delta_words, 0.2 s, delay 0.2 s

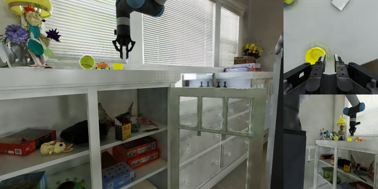R -96 -121 865, 0 100 -1, 97 0 24, 18. Camera 349, 0 11 99, 100 2 0

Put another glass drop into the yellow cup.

R left 36 down 28 near 22 tipaway 0 close 18
